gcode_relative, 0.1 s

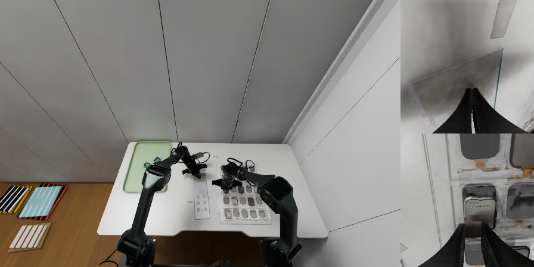R 304 -103 40, -1 0 -100, -2 -100 0, 15. L 389 47 17, -25 -47 -85, 6 -88 47, 0. Camera -78 52 977, 65 0 -76, 1 -100 1

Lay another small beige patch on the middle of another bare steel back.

T1 G91 G1 X0.1 Y-1.2 Z-1.1 A0.0 B0.0 C0.0 S10.5
T2 G91 G1 X0.0 Y0.0 Z0.0 A-0.3 B0.0 C0.0 S0.0
